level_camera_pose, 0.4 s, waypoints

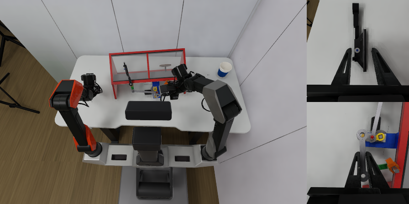R 57 773 481, -58 79 18, -17 -34 93, 10. L -421 862 584, -38 63 68, 92 29 25, 37. Camera 892, -1 87 48, 100 2 0
R514693370442579518483466593010 L395716396462563568592529525037

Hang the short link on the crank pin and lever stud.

R513693373438576519475457587000
